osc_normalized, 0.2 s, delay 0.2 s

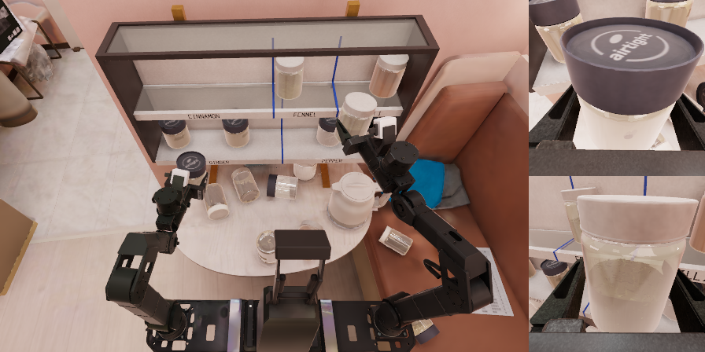R 390 -198 734, 95 30 8, 31 -95 -9, 79. L 386 261 530, 97 -17 -17, -19 -97 -12, 84. Camera -173 23 1320, 57 1 -82, -1 -100 -3

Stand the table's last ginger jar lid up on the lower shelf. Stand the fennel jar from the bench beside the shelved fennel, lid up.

[0.067, 0.051, 0.014, -0.019, -0.019, 0.031, 0.25, 0.078, -0.012, 0.003, -0.012, -0.017, 0.017, 0.11]
